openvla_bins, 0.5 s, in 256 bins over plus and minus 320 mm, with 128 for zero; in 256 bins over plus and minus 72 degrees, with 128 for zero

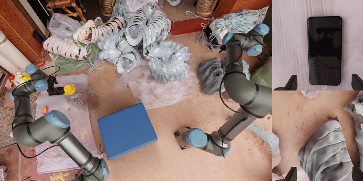R 728 -293 1123, -12 26 96, 85 52 -4, 88. L -704 -19 1202, 1 40 92, -9 -91 40, 87. Camera 1172, 0 -35 -94

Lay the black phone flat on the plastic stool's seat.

128 128 128 128 128 128 255 119 135 146 128 128 128 254
